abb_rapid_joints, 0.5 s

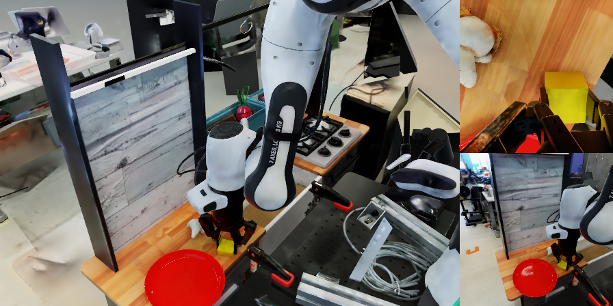R joints -4 52 5 -123 -40 173 -76, 486 61 18, 0 0 -100, -91 -41 0, 41. Camera 44 567 752, 54 -63 -56, -76 -65 0
MoveAbsJ [-4.2,52.2,5.1,-122.6,-39.5,172.9,-76.0], vmax, fine, tool0;
g_MoveTo 40.6;

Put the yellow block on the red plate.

MoveAbsJ [-7.6,44.7,8.7,-127.4,-38.8,169.6,-77.3], vmax, fine, tool0;
g_MoveTo 0.4;
